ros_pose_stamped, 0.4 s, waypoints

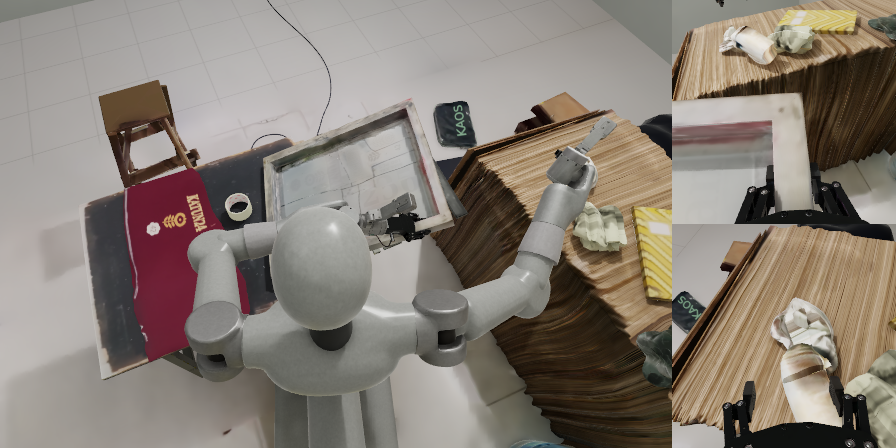R 511 -766 258, 51 -59 -63, -75 -66 0, 69. L 341 -285 218, 11 -92 -37, -99 -10 -3, 31. Camera -192 3 1244, 48 -3 -88, -7 -100 0
right_pose: {position: {x: 0.5113, y: -0.7663, z: 0.2581}, orientation: {x: 0.823, y: -0.370, z: 0.393, w: 0.179}}
right_gripper: {position: 0.0695}
left_pose: {position: {x: 0.3409, y: -0.2851, z: 0.2183}, orientation: {x: 0.610, y: -0.560, z: 0.424, w: 0.366}}
left_gripper: {position: 0.0312}

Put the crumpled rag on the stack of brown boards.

right_pose: {position: {x: 0.5114, y: -0.7662, z: 0.2580}, orientation: {x: 0.823, y: -0.370, z: 0.393, w: 0.179}}
right_gripper: {position: 0.0706}
left_pose: {position: {x: 0.3443, y: -0.3187, z: 0.1455}, orientation: {x: 0.639, y: -0.591, z: 0.377, w: 0.317}}
left_gripper: {position: 0.0000}
